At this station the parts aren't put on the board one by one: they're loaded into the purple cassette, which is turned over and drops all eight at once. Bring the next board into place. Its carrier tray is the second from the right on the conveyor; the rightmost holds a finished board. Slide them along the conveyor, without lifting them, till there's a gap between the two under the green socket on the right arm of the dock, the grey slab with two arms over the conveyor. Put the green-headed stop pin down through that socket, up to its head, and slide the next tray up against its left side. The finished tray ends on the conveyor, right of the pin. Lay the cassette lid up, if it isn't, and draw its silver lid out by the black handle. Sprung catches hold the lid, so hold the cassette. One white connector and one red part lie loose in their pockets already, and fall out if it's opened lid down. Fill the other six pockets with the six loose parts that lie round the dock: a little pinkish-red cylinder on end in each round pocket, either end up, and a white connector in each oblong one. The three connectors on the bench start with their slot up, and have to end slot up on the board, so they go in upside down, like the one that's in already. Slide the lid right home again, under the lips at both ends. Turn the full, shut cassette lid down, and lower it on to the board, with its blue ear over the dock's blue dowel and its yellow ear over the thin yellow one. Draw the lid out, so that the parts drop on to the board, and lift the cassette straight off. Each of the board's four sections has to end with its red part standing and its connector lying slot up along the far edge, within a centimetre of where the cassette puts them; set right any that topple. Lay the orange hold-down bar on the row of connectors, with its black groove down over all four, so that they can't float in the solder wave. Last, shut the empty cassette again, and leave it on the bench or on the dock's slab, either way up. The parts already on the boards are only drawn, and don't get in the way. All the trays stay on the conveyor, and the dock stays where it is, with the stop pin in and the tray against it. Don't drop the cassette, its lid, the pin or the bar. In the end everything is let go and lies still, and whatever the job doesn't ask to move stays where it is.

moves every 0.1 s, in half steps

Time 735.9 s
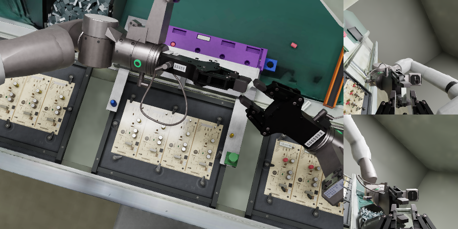C578 R526650293419460544559445559026e622642208 L527651295591482464466416457026e402622286

L507496496
L502496499500500500494
L502498499500500500494
L502496499499500498487
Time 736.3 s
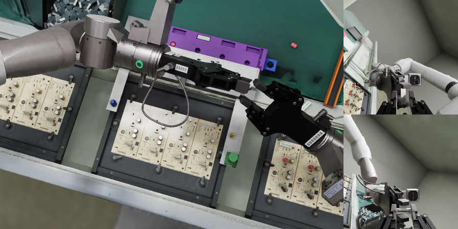C578 R526650293419460544559445559026e622642208 L527651294591482464466416457020e402622287

L501498502499500498488
L501498502500500500490
L502498499502500499493
L502498499502500499494
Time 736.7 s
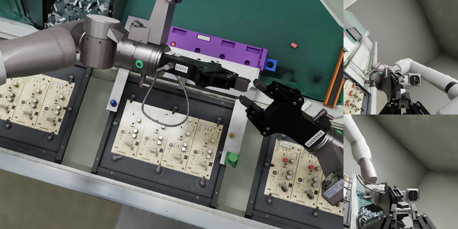C578 R526651293419460544559445559026e622642208 L527651294591482464466417457007e402622287

L502498499500500500495
L500498500500500500495
L500498500500500500495
R498498501500500500516 L500498500500500500504
R498498501500500500516
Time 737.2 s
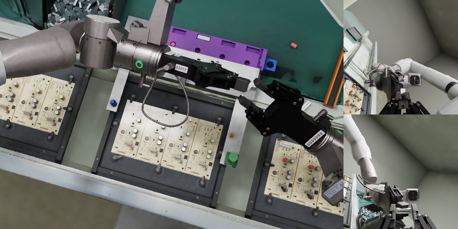C578 R526651293419460544559445559033e622642208 L527651294591482464466417457007e402622286

R500498500500500500512
R500498500
hold
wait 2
R522514490498502499500
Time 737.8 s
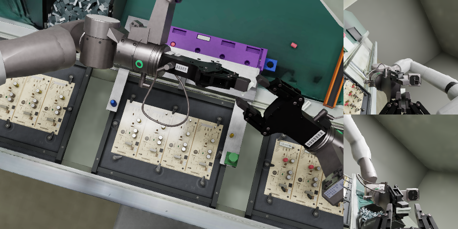C578 R527651292420460544559445559040e622641207 L527651294591482464466417457007e402622286

R546528479493502496500
R550534478493502496500
R542538493483506490500 L479514516507502504500
R535544505471510485500 L457526532515506509500
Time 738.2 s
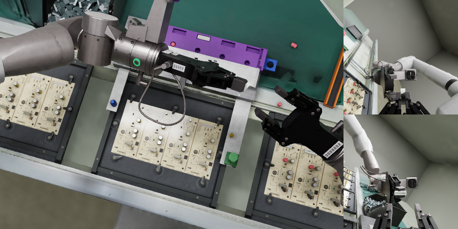C578 R535657290419469550559448562040e624637202 L525652295591484461466417455007e402622286

R521526503481506491500 L465520532512502507500e487504491
R519524503481506491500 L482524532518502512500e497504497
R525536508472510487500 L484532533527508516500
R534542510466512482500 L483536544532510518500
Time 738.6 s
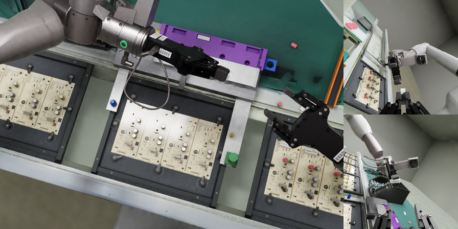C578 R540665292421487560559455568040e626630196 L520659302590500456472422443007e402621286

R533540508467510484500 L485534543532510520500
R533538508467510484500 L484536541532508520500
R533540508467512484500 L482536540532508520500
R534538510467512484500 L482538540532510520500
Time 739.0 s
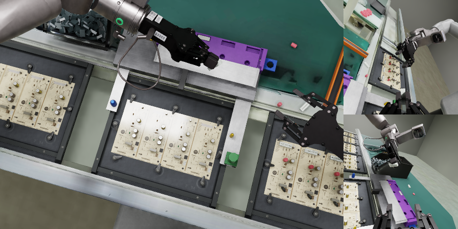C578 R547674294426512566560467573040e628624191 L516667310585524453479434428007e405617289

R531538508467510484500 L484536540532510520500
R532536510469510484500 L484536541532510520500e518492512
R532536512469510484500 L482538542532510520500e517494510
R534536512469510484500 L486534541532510518500
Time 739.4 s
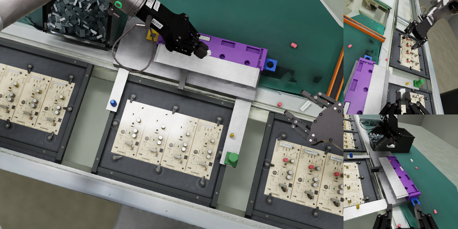C578 R554683296434537565562478575040e628621188 L512675318576547455482449416007e408614291

R532534512469510484500 L486534539532512518500
R532536510469512484500 L484536540532510520500
R530534511469510484500 L482538540532510520500
R528536511467510484500 L482536540532510520500
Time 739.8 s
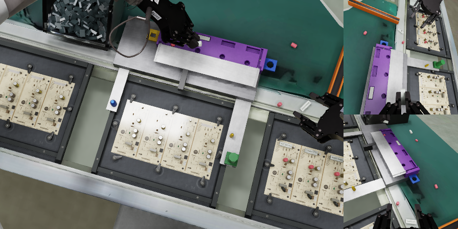C578 R561692297445560558566489574040e628621191 L508683326565567464482467407007e412611293

R531534516469510485500 L484536540532510520500
R531536515469510485500e499526535 L484536540532512520500
R533538514469510484500e496530540 L483538536530512521500
R519544509477508490500 L485532531527510518500
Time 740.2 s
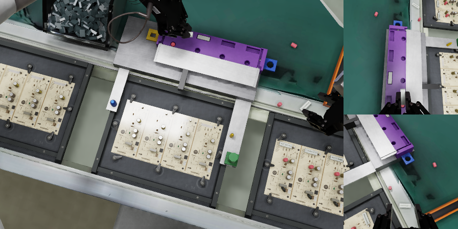C578 R567699299456576547570497571040e628624197 L504690334553581475479484404007e415608294

R510544508486506493500 L490526523520508513500
R509540504491504496500 L494520516515506510500
R506534500491502496500 L493516514513504509500
R506524498493502498500 L496510507508504506500
